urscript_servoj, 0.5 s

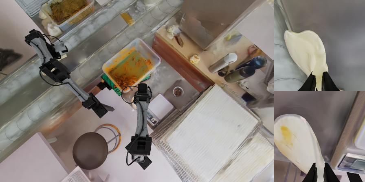R joints 44 115 92 -68 0 30, 267 13 78, -2 -1 -100, 25 -97 1, 9. L joints 84 132 127 -86 0 96, 47 691 114, -1 0 -100, -21 -98 0, 10. Camera 183 -34 1027, 13 14 -98, 74 -68 0
servoj([0.7758, 2.0039, 1.6007, -1.1885, -0.0045, 0.5211]) # right
rq_move(230) # right
servoj([1.4645, 2.3056, 2.2219, -1.4945, -0.0065, 1.6756]) # left
rq_move(230) # left

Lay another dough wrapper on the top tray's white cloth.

servoj([0.7738, 1.9976, 1.6085, -1.1930, -0.0040, 0.5271]) # right
rq_move(235) # right
servoj([1.4620, 2.2986, 2.2450, -1.5191, -0.0048, 1.6731]) # left
rq_move(234) # left
